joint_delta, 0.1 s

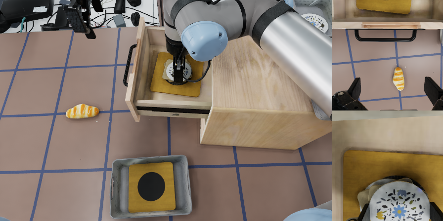R joints 108 -66 77 -101 -91 114, 583 -48 229, -1 0 -100, -100 9 1, 81. L joints -97 -110 -55 -106 90 89, 598 161 424, 0 0 -100, -100 10 0, 88. Camera 175 -26 807, 42 4 -91, -2 -100 -5

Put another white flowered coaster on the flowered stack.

R500498493509500500494 L500500500500500500501
